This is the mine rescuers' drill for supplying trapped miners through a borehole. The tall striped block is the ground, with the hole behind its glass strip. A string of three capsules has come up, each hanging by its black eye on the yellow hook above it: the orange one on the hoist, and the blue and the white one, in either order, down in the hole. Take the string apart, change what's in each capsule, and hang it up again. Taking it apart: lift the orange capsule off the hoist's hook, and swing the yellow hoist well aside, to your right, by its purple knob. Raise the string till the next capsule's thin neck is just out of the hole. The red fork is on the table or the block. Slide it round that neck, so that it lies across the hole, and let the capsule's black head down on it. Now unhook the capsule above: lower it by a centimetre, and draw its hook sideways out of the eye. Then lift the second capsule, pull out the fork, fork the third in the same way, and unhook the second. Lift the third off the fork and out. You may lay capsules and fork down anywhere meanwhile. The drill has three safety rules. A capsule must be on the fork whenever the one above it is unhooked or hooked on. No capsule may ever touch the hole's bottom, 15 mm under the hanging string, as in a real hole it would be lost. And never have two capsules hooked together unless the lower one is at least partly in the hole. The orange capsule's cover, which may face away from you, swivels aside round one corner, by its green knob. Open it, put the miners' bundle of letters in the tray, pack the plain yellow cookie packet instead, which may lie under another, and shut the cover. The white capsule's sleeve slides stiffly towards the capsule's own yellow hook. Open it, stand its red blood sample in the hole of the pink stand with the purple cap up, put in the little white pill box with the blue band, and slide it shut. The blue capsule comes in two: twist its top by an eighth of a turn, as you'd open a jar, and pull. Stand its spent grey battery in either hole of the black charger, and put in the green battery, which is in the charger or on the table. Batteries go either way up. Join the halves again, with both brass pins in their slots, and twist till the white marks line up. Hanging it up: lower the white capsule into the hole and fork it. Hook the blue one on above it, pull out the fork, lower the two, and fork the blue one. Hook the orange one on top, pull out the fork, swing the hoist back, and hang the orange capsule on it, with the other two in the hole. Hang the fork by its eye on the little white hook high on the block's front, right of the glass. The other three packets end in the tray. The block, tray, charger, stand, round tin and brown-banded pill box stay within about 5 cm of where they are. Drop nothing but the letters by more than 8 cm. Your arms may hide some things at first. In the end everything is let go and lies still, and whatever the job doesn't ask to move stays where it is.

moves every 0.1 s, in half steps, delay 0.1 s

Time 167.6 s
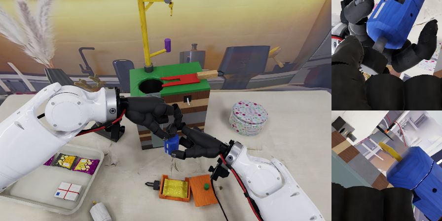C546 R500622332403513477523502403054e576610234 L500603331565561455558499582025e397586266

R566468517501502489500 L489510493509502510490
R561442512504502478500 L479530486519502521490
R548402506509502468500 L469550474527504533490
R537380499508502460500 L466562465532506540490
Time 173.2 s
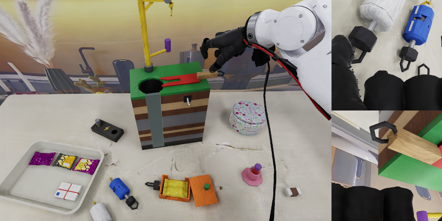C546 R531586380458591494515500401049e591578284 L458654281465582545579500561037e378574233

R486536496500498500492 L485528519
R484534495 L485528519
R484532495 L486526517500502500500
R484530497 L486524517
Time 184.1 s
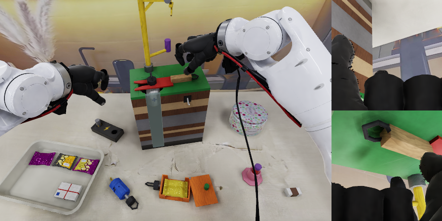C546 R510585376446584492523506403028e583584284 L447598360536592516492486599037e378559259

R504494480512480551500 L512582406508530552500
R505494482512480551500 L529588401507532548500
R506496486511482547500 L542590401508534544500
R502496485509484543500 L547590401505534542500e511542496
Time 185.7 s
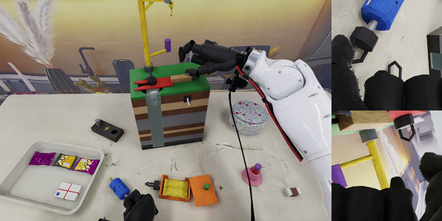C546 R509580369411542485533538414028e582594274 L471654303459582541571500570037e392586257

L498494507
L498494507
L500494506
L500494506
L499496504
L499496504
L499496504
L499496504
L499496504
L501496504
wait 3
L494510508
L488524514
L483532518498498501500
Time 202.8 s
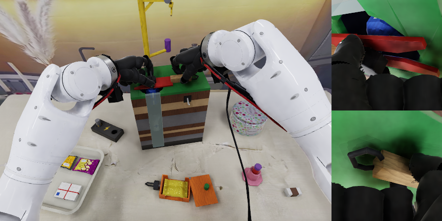C546 R507596376458590493513498401015e579585286 L486594374580558511485502599024e422600269

R500500500500500500512 L499504498498500501508
L500500500
hold
hold
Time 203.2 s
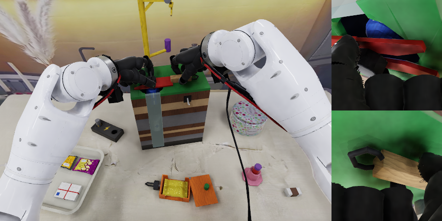C546 R507595376458590493513498401026e579584286 L486594374580559510485503599029e421600269

hold
R511476501 L478482496
R524450503 L453466492
R539442485508492485500 L454452460504502511500
R547452462516486470500 L471446427505504523500
R550472438520480458500 L495472397505510530500
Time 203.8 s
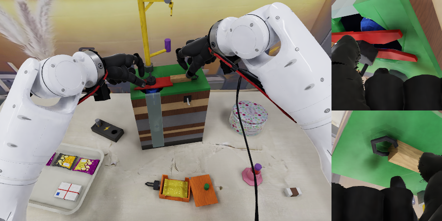C546 R513588374465594494516500401026e583581286 L478589368576564509485503599029e416598267

R550486426522476451500 L507502382505512534500
R548504413522472449500 L512554393501514529500
R546520406520468452500 L514588412502516520500
R534554403511464467500 L509616428498514515500
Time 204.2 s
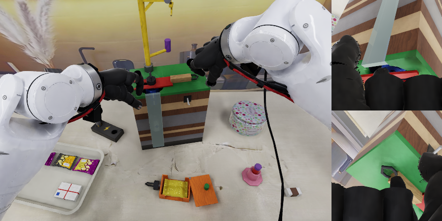C546 R525586359499600506534506406026e595577280 L478593347561579506493498600029e406597259

R524580404502462480500 L507622437498512513500
R514602412492464494500 L505626444499512511500
R506608420487468504500 L506628446499512509500
R503616430482470510500 L503632449496512508500
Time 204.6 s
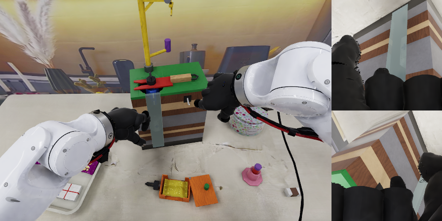C546 R529602341508599509558503419026e608577265 L479618336554584501502497600029e402600243

R500618433479470513500 L503632451496512508500
R499622437478472515500 L502626453497510509500
R497624438476474516500 L504620453496510508500
R497618438476476516500 L504590465497508505500
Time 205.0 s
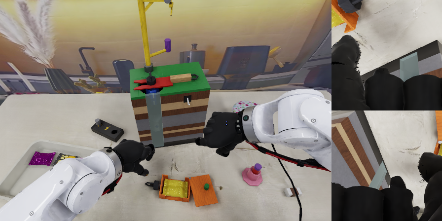C546 R528625329497600497575500433026e612578253 L480643327549587497510498600029e400600234

R495612443478476515500 L500566475497506505500
R497586457483482512500 L503528489
R499560469486488509500e496504508 L503508495
R497528484493494504500e501494510
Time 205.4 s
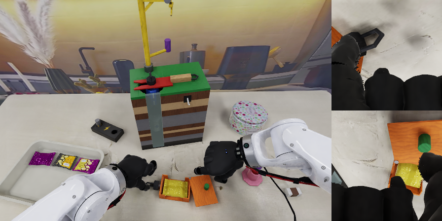C546 R527644319488598483584500446026e610582251 L480655322546589494513500599029e401600231

R502512493 L503496501
L503496501
Le506504494
Le506504494
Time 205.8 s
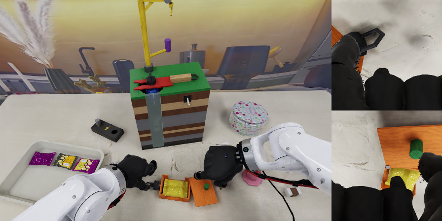C546 R527647318488597481585500447026e610582252 L480655322546589494513500599029e401600231

hold
hold
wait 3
R497512499 L506514498
R494524495502498499500 L512526498
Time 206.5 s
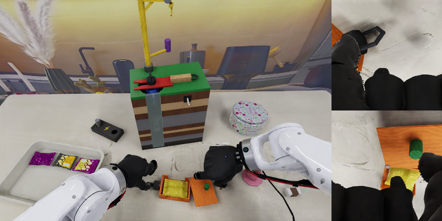C546 R527647318488597481585500447026e610582252 L480655323546589494513500599029e402601230

R491528490502496499500 L517534495497502499500
R492526488 L520534496500504500500
R496514493e503492510 L516530499
R497506497e506486513 L516528497
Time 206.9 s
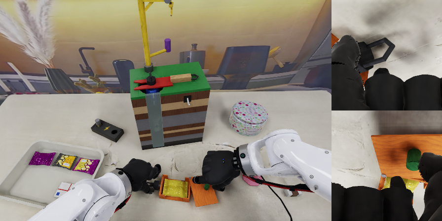C546 R526652316489598482586500448026e609583252 L483661322546588493514500599029e404603231

L508516500
L503504501
hold
hold
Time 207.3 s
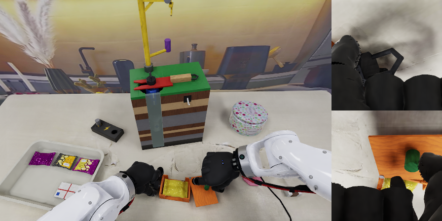C546 R526652316489598482586500449026e610582253 L485664322546589493515500599029e406604231

hold
L501500502500502500469
L500500500500502500469
L500502500500500500479
L500502500500500500479
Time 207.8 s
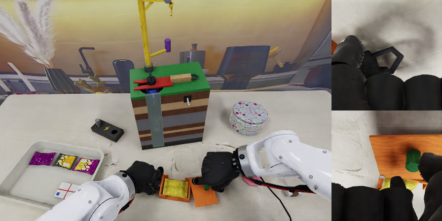C546 R526652316489598482586500449026e610582253 L485663322546588493516500599025e406603231

L500502500500500500479
R499508496
R498518494
R498524492
R496524493
R496514495
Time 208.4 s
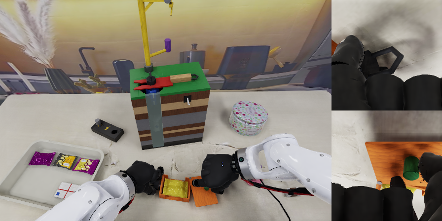C546 R526655316489598482586500448026e610582253 L485663322546588493516500599025e406603231

R496506495
R497502497
Re502494506
Re502494506
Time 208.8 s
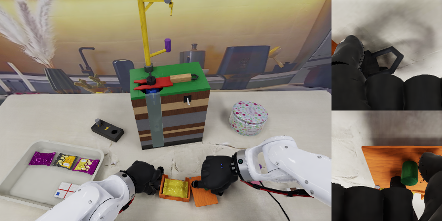C546 R525656315489598482586500448026e609583253 L485663322546588493516499599025e406603231

hold
hold
hold
R500500500500498500473
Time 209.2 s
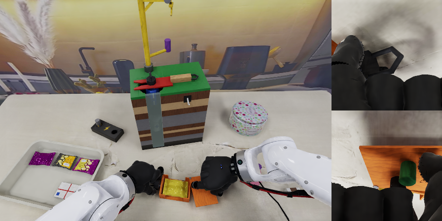C546 R525657315489598482586500448026e610582253 L485663322546588493516499599025e406603231

R500500500500498500473
R500500500500500500492
R500500500500500500492
R500500500500500500492
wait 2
R493500492496512501492
R486498483493526504492
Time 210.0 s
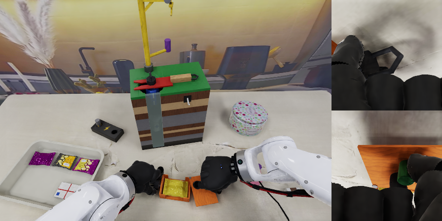C546 R525656315488598481585500447012e610582253 L485663322546588493515499599025e406603231

R478498478492532507492
R473498475492534507492
R469498476490534509492
R466498477491532511492
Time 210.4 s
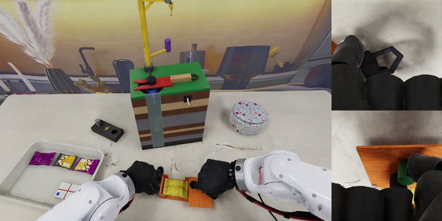C546 R522656313480596480569500428012e611583247 L485664322546588493515500599025e406603231

R462498480493534511492
R459498484493534513492
R458496486492534513492
R460496492493534513492
